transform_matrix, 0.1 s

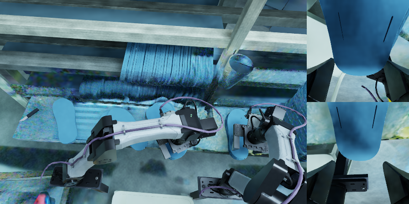R 158 -396 71, 16 -1 -99, -9 -100 -1, 86. L 117 -96 125, 14 11 -98, 49 -87 -3, 87. Camera -93 1 858, 50 1 -87, 7 -100 3
right matrix: 0.982 -0.093 0.164 0.158 -0.092 -0.996 -0.010 -0.396 0.164 -0.005 -0.986 0.071; gripper: 0.086
left matrix: 0.861 0.489 0.139 0.117 0.477 -0.872 0.109 -0.096 0.174 -0.027 -0.984 0.125; gripper: 0.087

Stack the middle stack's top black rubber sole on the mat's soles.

right gripper: 0.087
left matrix: 0.859 0.489 0.150 0.122 0.482 -0.872 0.083 -0.094 0.171 0.001 -0.985 0.132
